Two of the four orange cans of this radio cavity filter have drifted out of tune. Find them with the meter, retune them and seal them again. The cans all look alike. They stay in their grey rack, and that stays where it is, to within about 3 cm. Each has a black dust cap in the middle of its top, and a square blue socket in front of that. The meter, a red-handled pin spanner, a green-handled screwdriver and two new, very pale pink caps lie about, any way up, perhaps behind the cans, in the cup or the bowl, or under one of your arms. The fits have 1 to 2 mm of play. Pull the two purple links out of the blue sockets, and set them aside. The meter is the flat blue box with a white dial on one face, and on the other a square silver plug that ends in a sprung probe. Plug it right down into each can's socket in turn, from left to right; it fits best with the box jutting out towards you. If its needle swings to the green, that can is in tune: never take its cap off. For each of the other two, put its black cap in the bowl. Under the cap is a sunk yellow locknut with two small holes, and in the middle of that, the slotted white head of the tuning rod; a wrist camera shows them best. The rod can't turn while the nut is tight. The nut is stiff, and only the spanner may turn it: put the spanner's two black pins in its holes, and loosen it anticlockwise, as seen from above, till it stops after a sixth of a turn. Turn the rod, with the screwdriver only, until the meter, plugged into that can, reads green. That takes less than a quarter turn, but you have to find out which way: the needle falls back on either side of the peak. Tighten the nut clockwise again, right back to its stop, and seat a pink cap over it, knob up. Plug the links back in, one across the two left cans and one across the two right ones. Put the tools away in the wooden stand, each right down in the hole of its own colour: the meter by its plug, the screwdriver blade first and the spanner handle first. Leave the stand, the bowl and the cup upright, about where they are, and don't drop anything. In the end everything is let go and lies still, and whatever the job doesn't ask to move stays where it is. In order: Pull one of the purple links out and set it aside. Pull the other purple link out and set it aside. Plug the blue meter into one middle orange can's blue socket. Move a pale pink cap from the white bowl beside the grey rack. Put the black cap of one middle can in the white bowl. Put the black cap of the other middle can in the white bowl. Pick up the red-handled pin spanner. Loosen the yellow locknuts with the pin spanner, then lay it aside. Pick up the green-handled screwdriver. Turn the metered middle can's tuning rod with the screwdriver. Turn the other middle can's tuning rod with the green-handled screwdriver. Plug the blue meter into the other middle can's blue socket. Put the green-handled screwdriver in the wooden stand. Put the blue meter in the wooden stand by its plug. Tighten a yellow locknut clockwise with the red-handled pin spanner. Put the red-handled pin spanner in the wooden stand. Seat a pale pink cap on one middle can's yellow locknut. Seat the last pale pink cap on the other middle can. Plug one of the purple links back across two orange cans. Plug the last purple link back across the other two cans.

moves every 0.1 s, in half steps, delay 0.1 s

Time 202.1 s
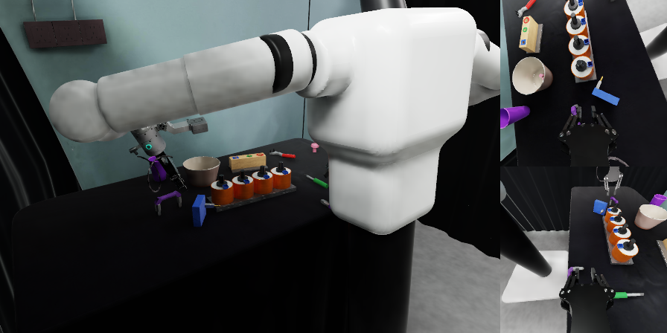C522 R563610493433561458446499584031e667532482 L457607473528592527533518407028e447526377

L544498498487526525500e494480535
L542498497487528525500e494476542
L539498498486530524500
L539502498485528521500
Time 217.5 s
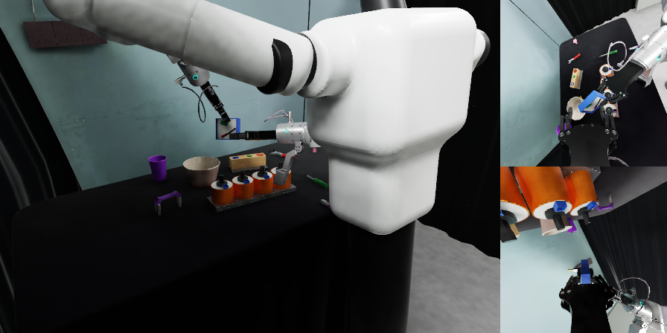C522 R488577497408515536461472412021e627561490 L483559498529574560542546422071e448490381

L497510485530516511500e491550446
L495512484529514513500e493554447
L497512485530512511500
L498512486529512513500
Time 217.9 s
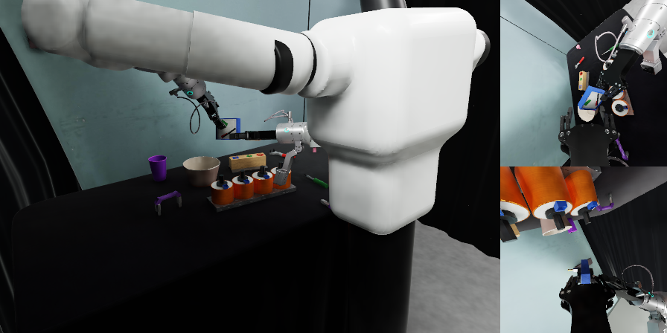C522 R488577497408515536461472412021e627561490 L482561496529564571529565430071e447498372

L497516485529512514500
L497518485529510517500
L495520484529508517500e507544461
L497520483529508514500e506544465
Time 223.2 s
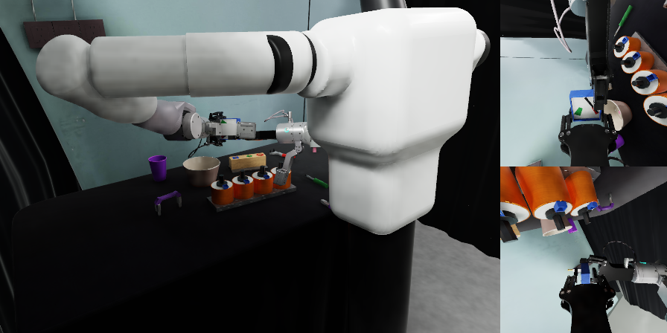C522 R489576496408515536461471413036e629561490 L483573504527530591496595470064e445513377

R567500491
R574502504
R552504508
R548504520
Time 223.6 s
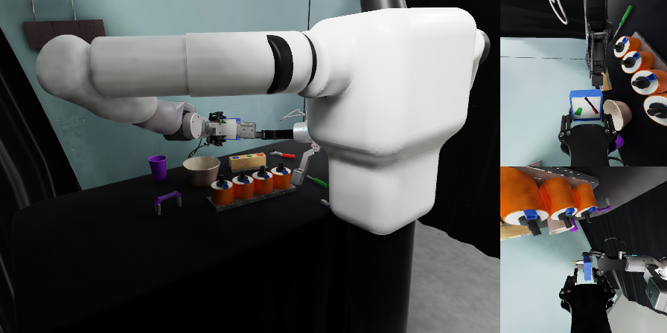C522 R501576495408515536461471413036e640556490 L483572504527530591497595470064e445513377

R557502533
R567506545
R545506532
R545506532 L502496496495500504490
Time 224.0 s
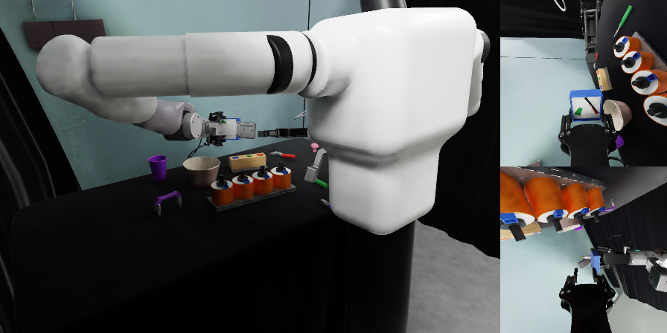C522 R511576500408515536461471413036e650548489 L483572504527530591497595470064e445513377

R556504535 L501492494493502510490
R567506545 L502486492494502512490
R547506531 L498490495496500507490
R547506531 L501490494493502510490
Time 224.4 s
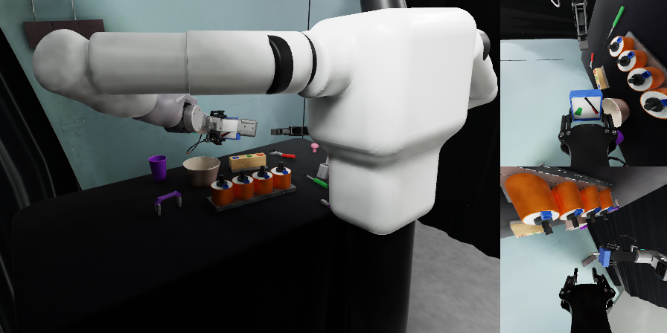C522 R521577507408515536461471413036e658539488 L484571503526536590490593465064e445511375

R556504535 L499492488487504516490
R567506545 L501482489488506519490
R546506533 L499486493492504512490
R548508533 L502490492492504512490
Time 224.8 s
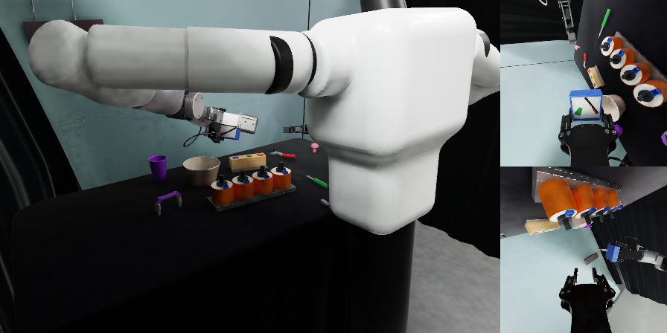C522 R531577513408515536461471412036e664530486 L484570501525546585480588458064e446508374

R557504538 L501496489487506516490
R568508548 L501492489488506519490
R546506533 L503492495494504512490
R538506526 L505494489487508516490
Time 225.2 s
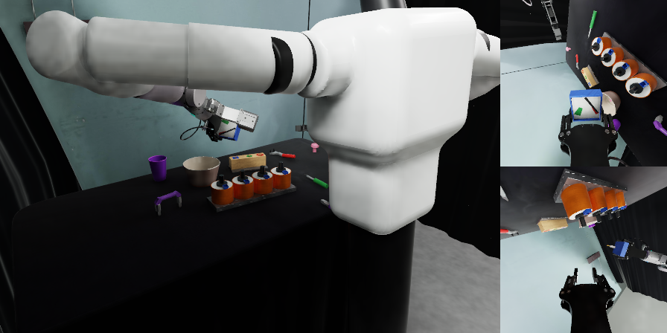C522 R541577519408515536461471413036e668523483 L484570499522556580470582452064e446505373

R539504524 L502502483479512523490
R528506521 L505498485479514528490
R512504508 L504502484479514528490
L506508483478516525490e500484527
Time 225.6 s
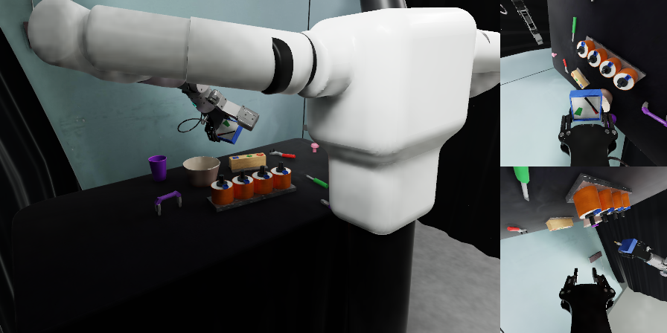C522 R547578523408515536461471413036e670519482 L484571495518570569453567443064e446501377

L505512482477516524490e502484532
L502518483477516524490
L502520483477518522490
L500524482476518521490
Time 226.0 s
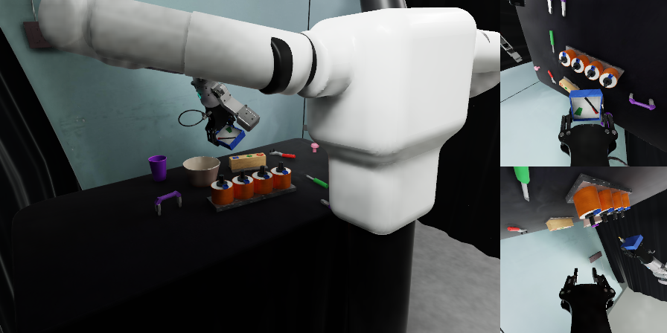C522 R547578523408515536461472413036e670519482 L485574490512584553436547440064e447496384

L500530482474518520490
L500536482474518520490
L500540482474518520490
L501544480473518518490
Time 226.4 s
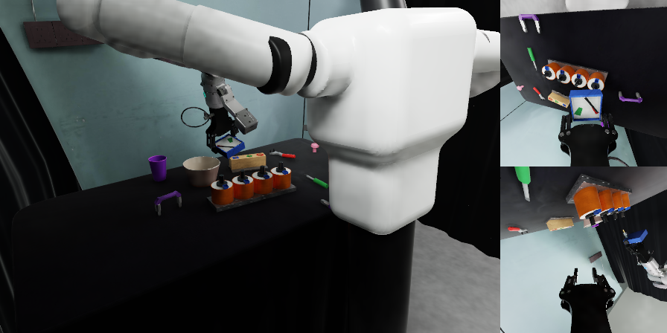C522 R547578523408515536461472413036e670519482 L485581486504594535422525443064e449492394

L501548480474518516490
L500534487484512510490
L500530491487508507490
L498532490487508507490
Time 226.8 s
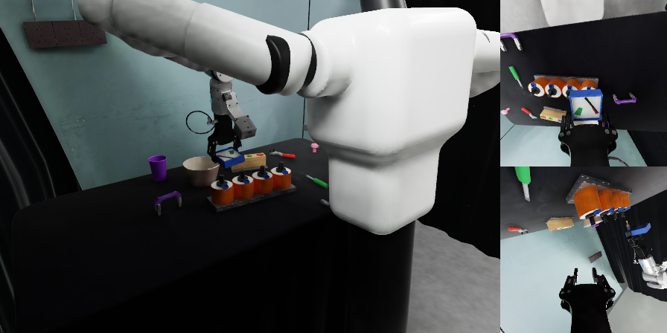C522 R547578523408515536461472413036e670519482 L485588483498598521415510449064e451491404

L500532491487508507490e504516527
L499526493490506506490e503516521
L503520495494504504490
L502514496
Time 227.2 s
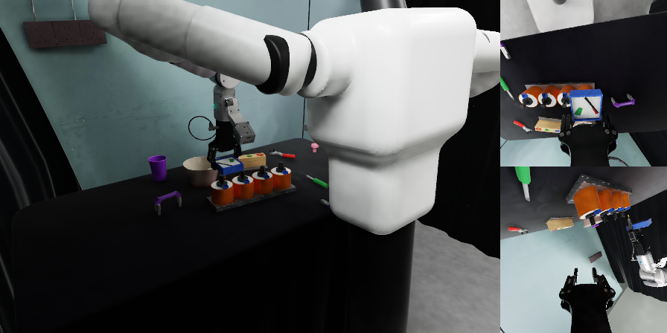C522 R547578523408515536461472413036e670519482 L485594481495599513412502453064e452493410

L499514497497502501490
L498516499
L500518500
L501518498
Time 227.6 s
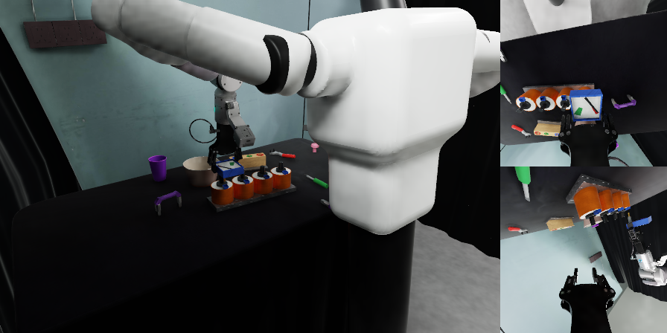C522 R547578523408515536461472413036e670519482 L485597481494599512411501454064e453494411

L500510500
L500504500
hold
hold
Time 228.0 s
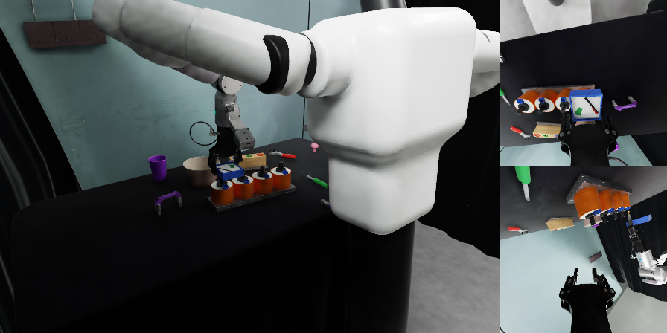C522 R547578523408515536461472413036e670519482 L485598480494599512411500454064e453494412

L501506503
L501508503499498502490
L502514501
L500518500
L498526499
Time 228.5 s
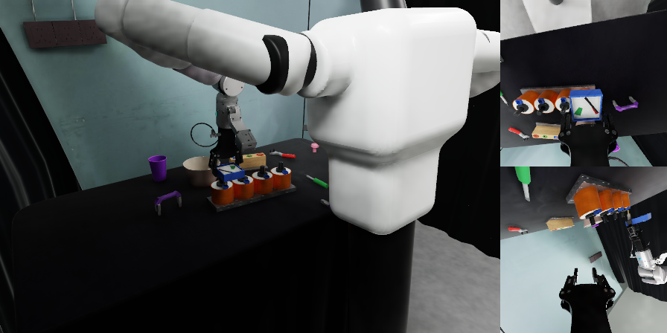C522 R547578523408515536461472413036e670519482 L486599481494599512411500454064e453495413

L498530499
L499532497
L501528498
L500520500
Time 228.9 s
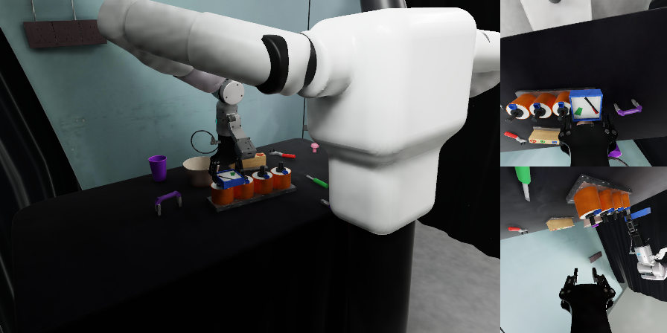C522 R547578523408515536461472413036e670519482 L486605481494599511411500454064e453498414

L500516500e496520500
L500516500e496520498
L500516500
L499514502
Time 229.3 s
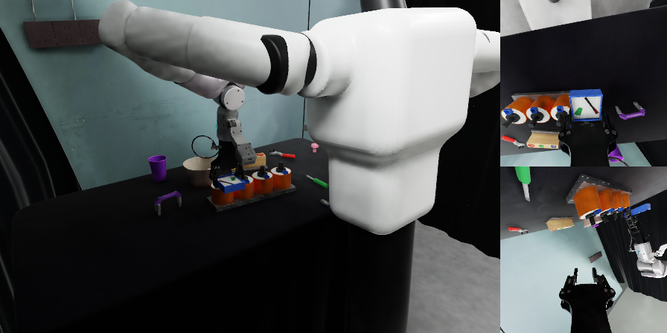C522 R547578523408515536461472413036e670519482 L486608480493599511411499454064e453501415

L499514502
L500514500
L500510500
L500504500
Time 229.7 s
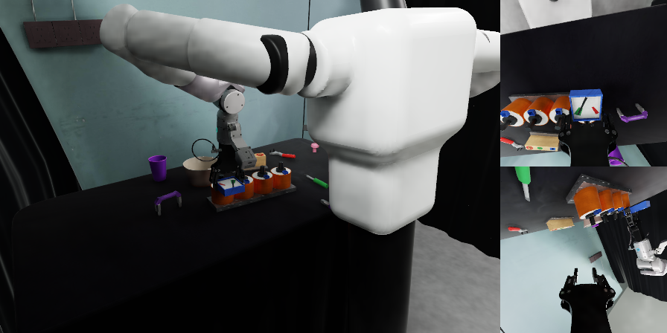C522 R547578523408515536461472413036e670519482 L486610481494599511411500454064e453502415

hold
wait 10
L500496500
L500488500
L498466499
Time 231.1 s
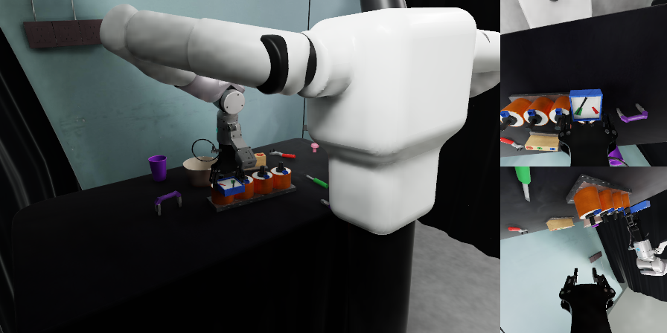C522 R547578523408515536461472413036e670519482 L486610481494599511411500453064e453502415

L497446501
L499436502
L499432502
L525452517
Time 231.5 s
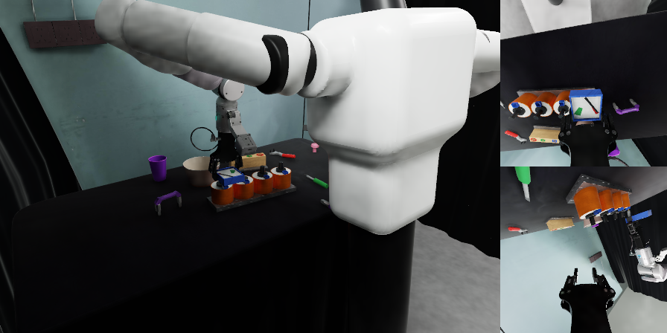C522 R547578523408515536461472413036e670519482 L486598480494599511412499453064e453497414

L547472531
L543486526
L534496522
L533502519
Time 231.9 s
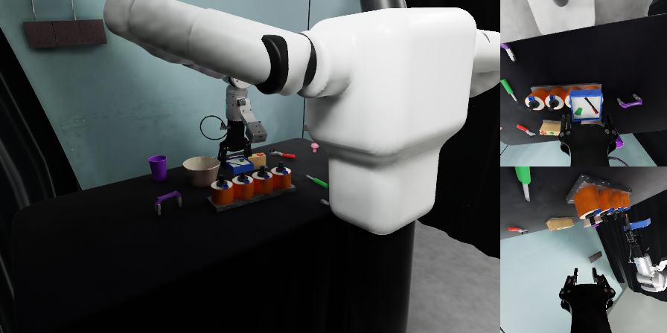C522 R547578523408515536461472413036e670519482 L493595485494599511412500453064e456494417

L534504517
L526502515
L520502513e518488522
L517500511e517486520
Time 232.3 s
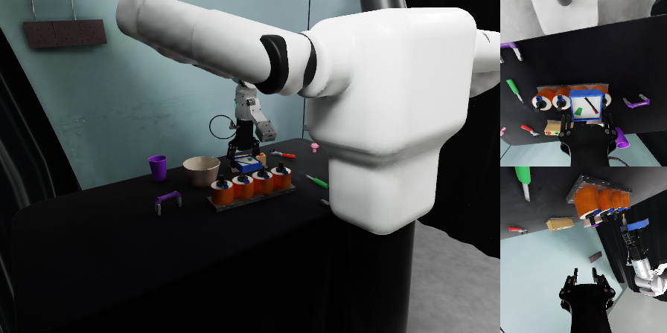C522 R547578523408515536461472413036e670519482 L500596488494599511412500453064e459495423

L509498509
L506504505
L503512504
L502516501
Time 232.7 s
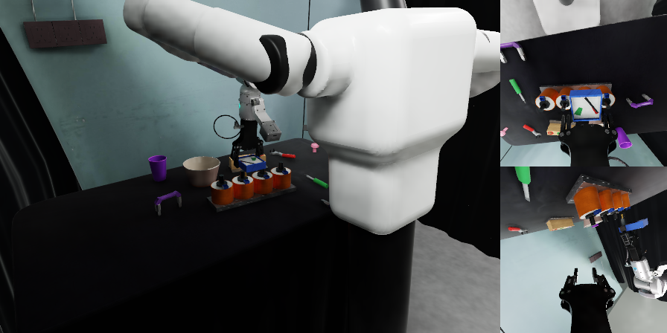C522 R547578523408515536461472413036e670519482 L501596489494599512411500454064e461494425

L500512500
L500506500
hold
Le505492503
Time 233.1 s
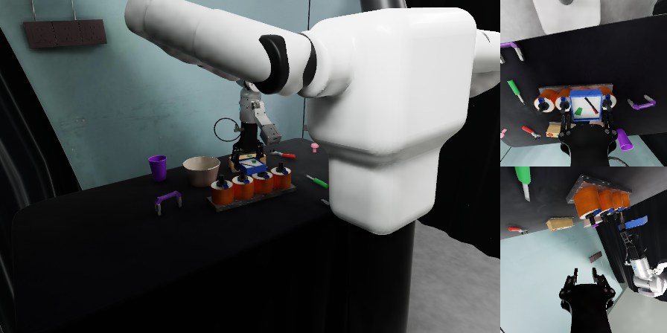C522 R547578523408515536461472413036e670519482 L501598489494599511411500454064e461495426

Le505492503
hold
hold
hold
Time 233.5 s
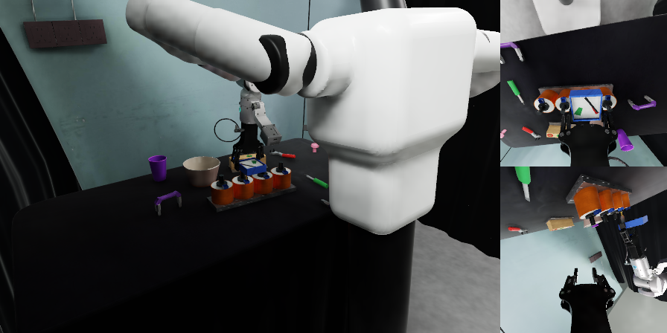C522 R547578523408515536461472413036e670519482 L501598489494599511411500453064e461494426

L500502500
L500504500
L500512500
L500516500
L502526496
L503530499
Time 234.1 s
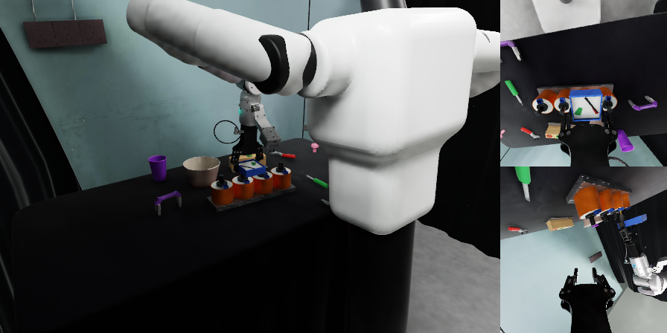C522 R547578523408515536461472413036e670519482 L501600490493599512412500453064e462495427

L502532496
L502528496
L501522498
L500518500
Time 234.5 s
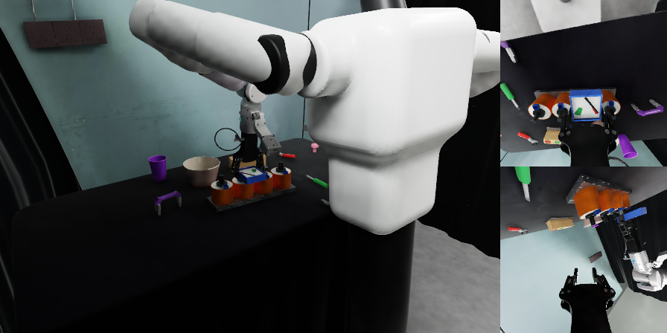C522 R547578523408515536461472413036e670519482 L501605489494599511411500454064e462498428

L500516500
L500516500
L500516500
L500514500
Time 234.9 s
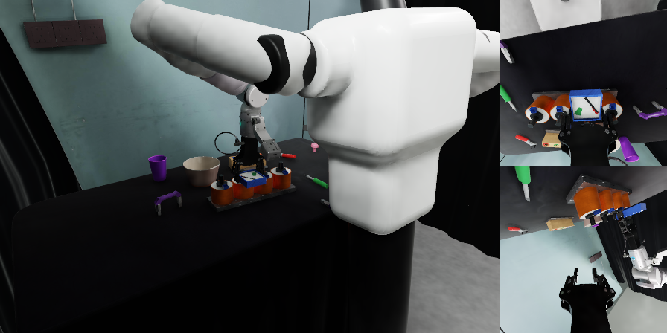C522 R547578523408515536461472413036e670519482 L501608489493599511411500454064e462499429

L500514500
L500510500
L500504500
hold
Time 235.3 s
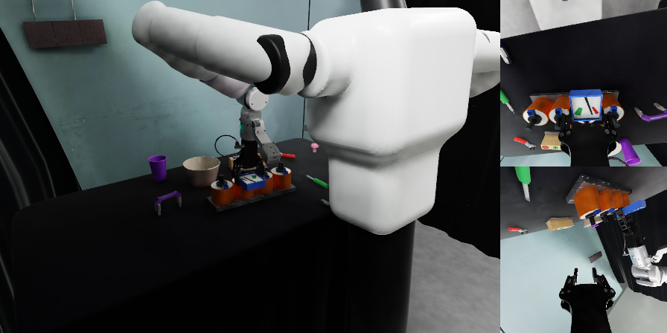C522 R547578523408515536461472413036e670519482 L501610489493599511411500454064e462500429

hold
L500494500
L500486500
L500466500
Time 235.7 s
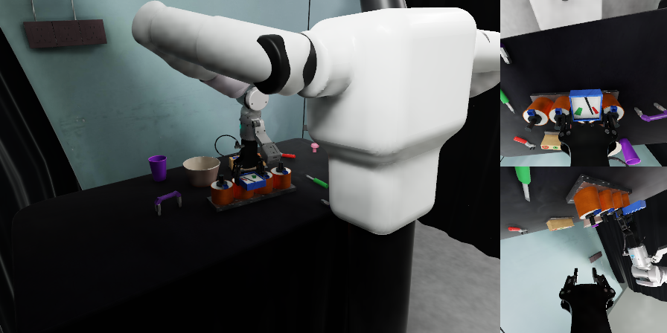C522 R547578523408515536461472413036e670519482 L501610489494599511412500453064e462500429

L500448500
L499438502
L499434502
L529452514
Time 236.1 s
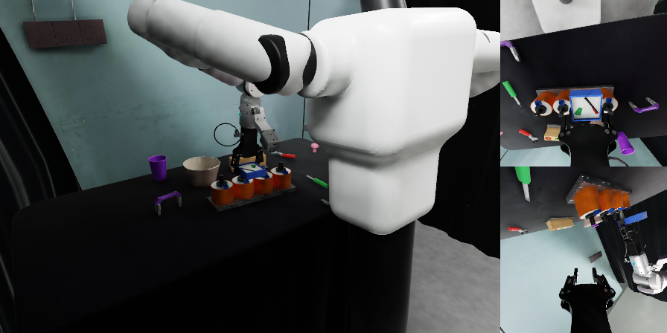C522 R547578523408515536461472413036e670519482 L501600489493599511412499453064e462495428

L551472528
L545488523
L536498518
L536504518
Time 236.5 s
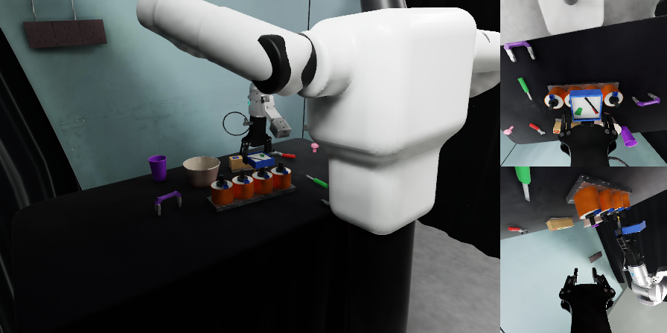C522 R547578523408515536461472413036e670519482 L509595494493599512412499453064e466493432

L537504516
L529504513
L524502510e522494518
L521502508e520492514
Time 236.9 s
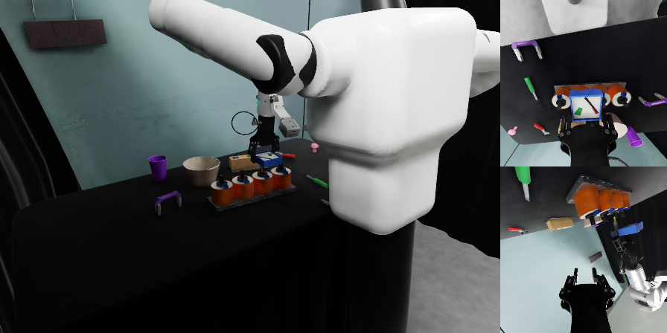C522 R547578523408515536461472413036e670519482 L515595497494599511412500453064e470494436

L512500508
L507506504
L504512500
L503518499
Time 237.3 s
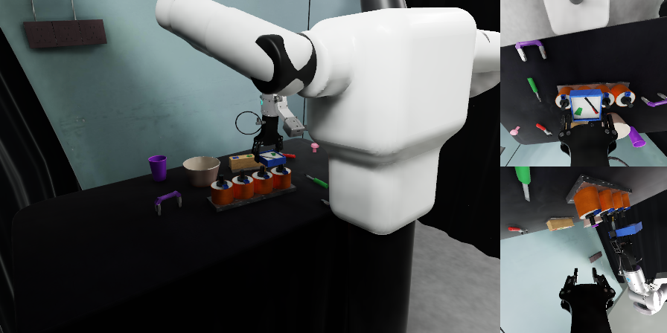C522 R547578523408515536461472413036e670519482 L517596498493599512412500453064e472493437

L503514499
L503508499
L503504499
hold
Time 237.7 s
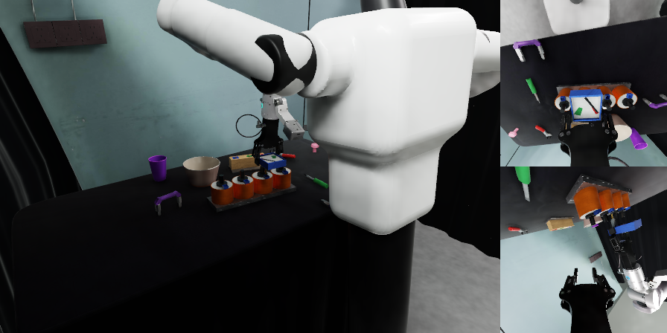C522 R547578523408515536461472413036e670519482 L517598498493599512412499453064e473494438

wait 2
L504504497
L504508497
L502512496
L501516498
L501524498
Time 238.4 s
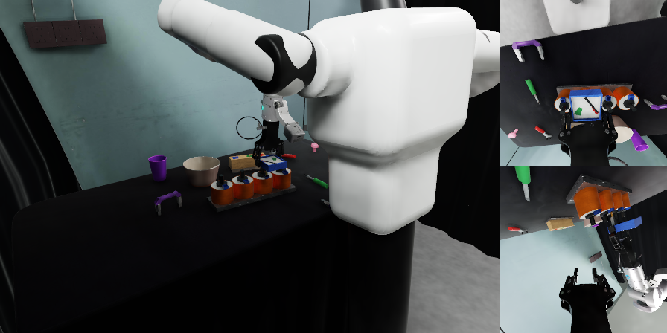C522 R547578523408515536461472413036e670519482 L517600498493599512412500453064e473495439

L501528498
L501530498
L500526500
L501518498e493526501
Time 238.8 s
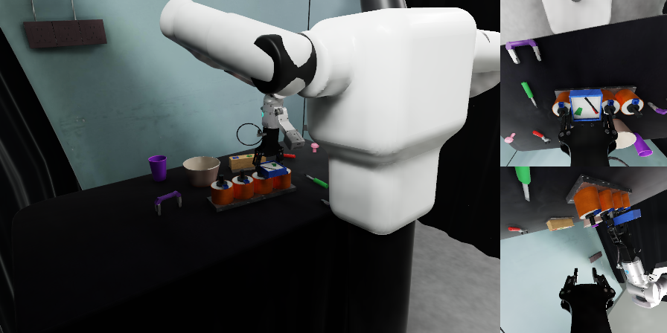C522 R547578523408515536461472413036e670519482 L517605498493599512411500454064e473498440

L500514500e492526498
L500514500
L500514500
L500514500
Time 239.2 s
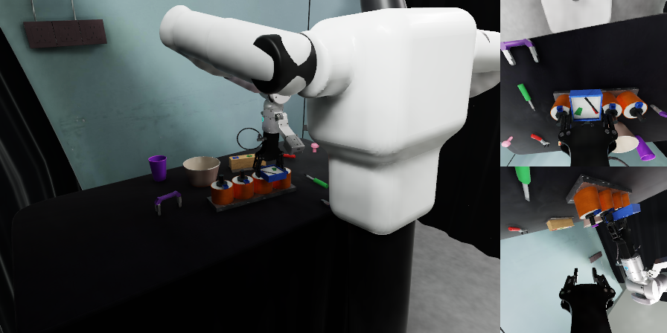C522 R547578523408515536461472413036e670519482 L517608498493599511411500454064e473502440

L500514500
L498512499
L498508499
Le495512497
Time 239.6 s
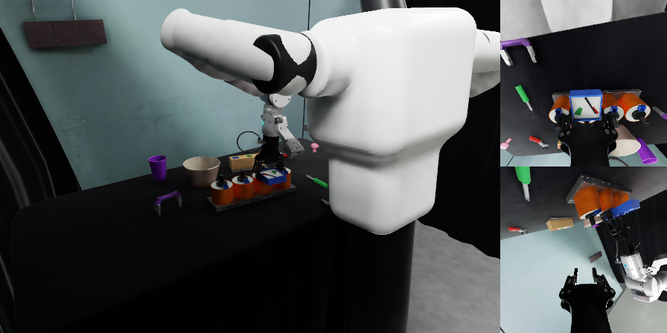C522 R547578523408515536461472413036e670519482 L517610498494599511411500454064e473504440

Le495512497
hold
hold
hold
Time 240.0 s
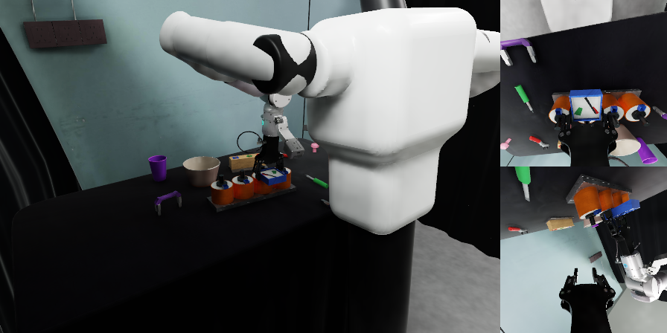C522 R547578523408515536461472413036e670519482 L517610498493599512411499454064e472505440

L500502500500500500514
L500502500500500500509
L500502500500500500507
hold
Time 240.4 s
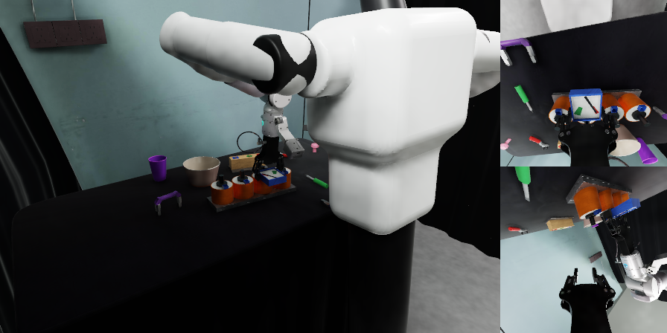C522 R547578523408515536461472413036e670519482 L517611498493599512411499454070e472505440

hold
hold
hold
R497504496497498492536 L502472496
R493508492493496483536 L504442493
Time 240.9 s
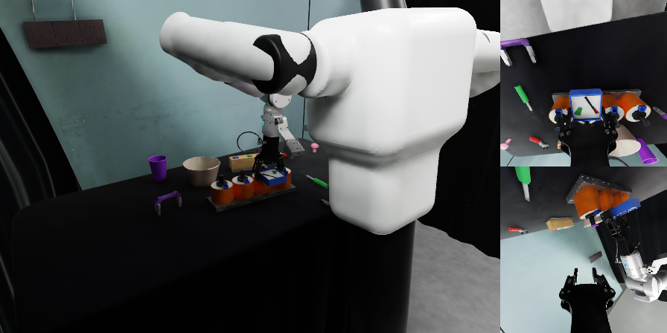C522 R547579522408517536460471413042e670518482 L517610498493599511411499454071e472504439

R486504488490496475523 L484434483503500499500
R483502485487494469506 L464444473505502498500
R481498484489494472500 L447464464505502498500
R482494491493496478500 L442476464506502496500
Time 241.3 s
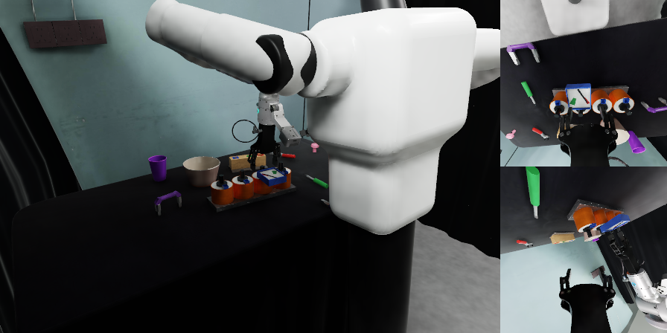C522 R545582519414541530457472414071e670516482 L512599493495599514411502454071e465498431

R483498489491494482500 L438484459505500496500
R486496493496496489500 L459490470
R483498489495496488500 L459490470504500497500
R480508478488494485500 L450486466505502496500
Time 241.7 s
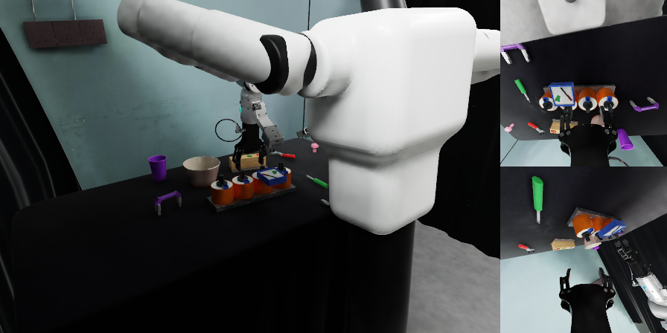C522 R543584517419553525456472415071e669518484 L502596487497598518411506455071e457495419

R472502479489494486500 L438486459504502497500
R480500487494496490500 L458490472
R472504481493498492500 L459490470504500497500
R464516468486500488500 L450486466505502496500
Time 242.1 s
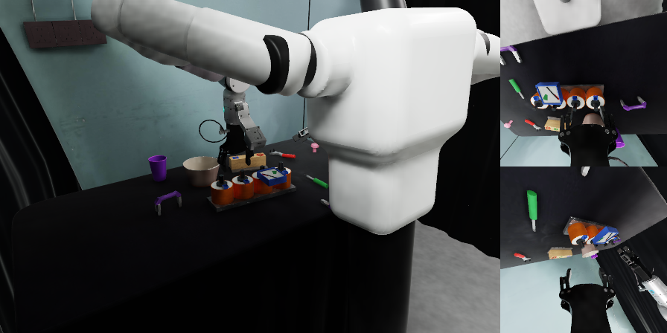C522 R540586513424562519455471415071e666522486 L492595481499598520411508455071e452494409

R452516458483500489500 L438486459505500496500
R464508473490500493500 L460488473
R468506475495506493500 L461490471504500497500
R467514472496512489500 L450486466505502496500e486522421
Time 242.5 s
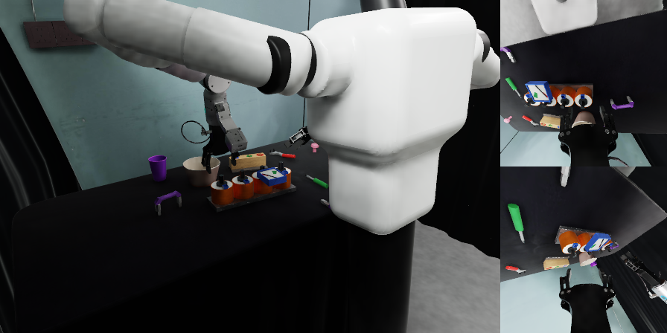C522 R534590507431571516449468420071e657532492 L482592474501597523410512457071e448495393

R457514456494512490500 L439486460505500496500e488528409
R469508468496508495500 L463490475
R468508470499512488500 L472492479504500497500
R468518470502524479500 L469490477504502497500
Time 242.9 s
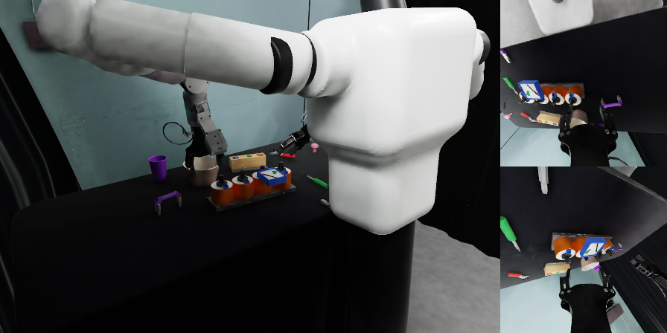C522 R529593502438576520440470426071e648539495 L473591469503597525411514457071e446498381

R456510458504524479500 L477494484
R463510463505524478500 L493496496
R466508469506522476500
R470508476508522475500
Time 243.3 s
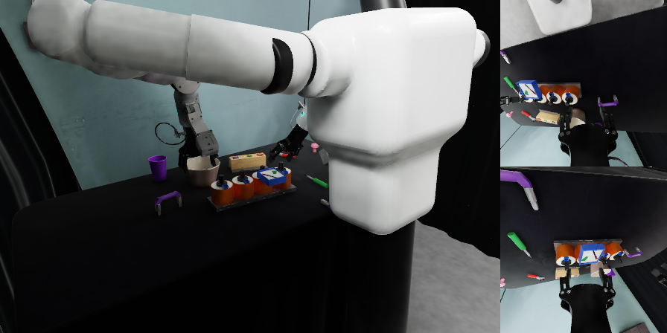C522 R523597495457585531422483439071e626545501 L469590466504596526411516458071e446499376

R479508510515520474500e337316561
R480510521518516478500e362366520
R480506521514510485500
R487510509506504492500
